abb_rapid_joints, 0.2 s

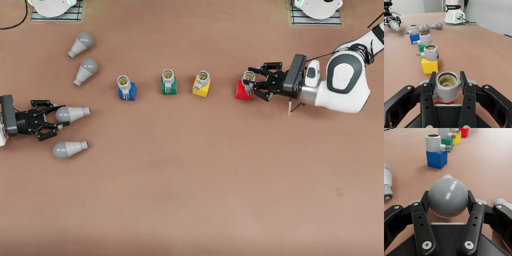R joints -24 47 14 -105 48 97 -152, 490 -397 56, -31 91 -29, 94 33 2, 58. L joints 47 47 -56 -134 -41 129 141, 367 216 107, -39 -87 -29, -91 41 1, 46. Camera 859 22 1042, -31 0 -95, 0 100 1
T_ROB_R: MoveAbsJ [-24.5,46.6,14.3,-105.3,48.1,96.6,-152.2], vmax, fine, tool0;
T_ROB_R: g_MoveTo 58.2;
T_ROB_L: MoveAbsJ [46.9,47.1,-55.8,-133.7,-41.1,128.6,140.8], vmax, fine, tool0;
T_ROB_L: g_MoveTo 46.1;

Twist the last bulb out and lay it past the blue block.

T_ROB_R: MoveAbsJ [-23.6,46.1,13.4,-106.0,47.3,98.5,-151.5], vmax, fine, tool0;
T_ROB_R: g_MoveTo 18.0;
T_ROB_L: MoveAbsJ [45.3,48.3,-54.6,-131.8,-39.4,127.6,140.6], vmax, fine, tool0;
T_ROB_L: g_MoveTo 6.6;
